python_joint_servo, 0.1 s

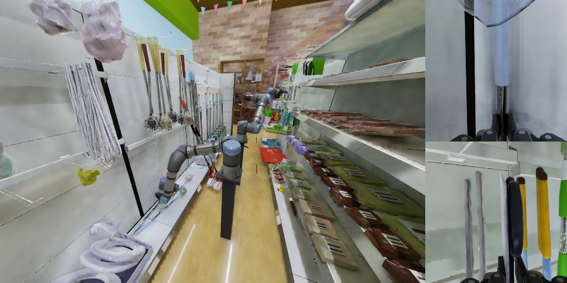R joints 164 -133 -47 -6 49 -175, -546 -1136 1099, -83 -54 -9, 54 -84 3, 15. L joints -81 -194 -58 0 87 99, 728 333 17, 31 -1 -95, -95 0 -31, 12. Camera -112 1117 1093, 29 -89 -37, -95 -31 0
right.servo_j([2.859, -2.323, -0.825, -0.108, 0.863, -3.046])
right.gripper.move(0.015)
left.servo_j([-1.407, -3.383, -1.008, -0.008, 1.513, 1.721])
left.gripper.move(0.012)

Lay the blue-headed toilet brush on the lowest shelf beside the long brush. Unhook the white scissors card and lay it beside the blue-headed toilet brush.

right.servo_j([2.860, -2.323, -0.821, -0.111, 0.864, -3.046])
right.gripper.move(0.000)
left.servo_j([-1.408, -3.362, -1.042, 0.007, 1.514, 1.719])
left.gripper.move(0.000)
